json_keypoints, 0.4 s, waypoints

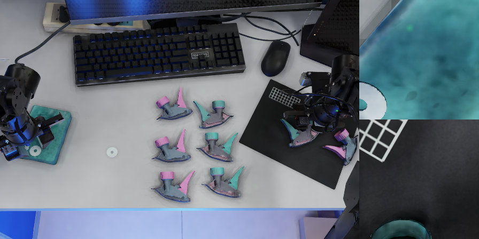R 389 -398 32, 19 2 -98, 3 -100 -1, 44. L 323 241 36, -1 0 -100, 49 -87 0, 32. Camera -8 -12 870, 43 -8 -90, -3 -100 7
{"right": {"points": [367.0, -399.5, 149.8, 388.3, -365.9, 32.2, 390.5, -429.4, 31.6]}, "left": {"points": [324.1, 240.8, 155.7, 336.1, 218.2, 35.7, 310.7, 263.1, 35.8]}}

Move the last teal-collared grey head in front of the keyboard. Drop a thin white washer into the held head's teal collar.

{"right": {"points": [370.9, -398.8, 140.8, 392.3, -378.7, 22.9, 393.6, -416.9, 22.8]}, "left": {"points": [325.0, 240.0, 149.0, 334.2, 223.8, 28.8, 314.8, 258.1, 29.2]}}
